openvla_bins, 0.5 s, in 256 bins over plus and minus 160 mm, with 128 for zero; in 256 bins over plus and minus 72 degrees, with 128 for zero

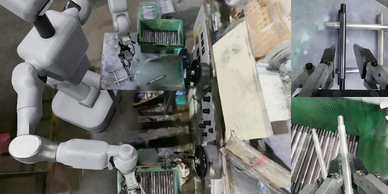R -61 471 853, 6 79 61, -94 25 -24, 12. L -127 -199 1196, 4 73 68, -91 30 -28, 27. Camera 1113, 0 -35 -94

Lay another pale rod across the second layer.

121 57 91 125 122 104 0 167 133 114 134 141 157 81
